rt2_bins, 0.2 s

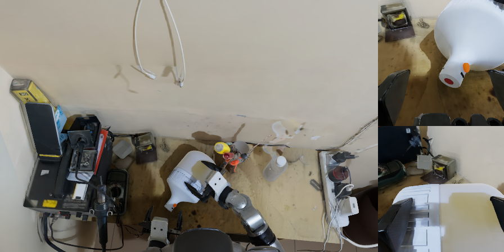R 262 6 133, 62 73 -29, 77 -64 0, 81. L 156 100 85, 90 -19 -38, -21 -98 0, 81. Camera 10 32 1117, 39 -1 -92, -1 -100 0

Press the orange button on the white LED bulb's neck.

0 127 128 126 128 127 128 0 128 129 127 128 128 128 0
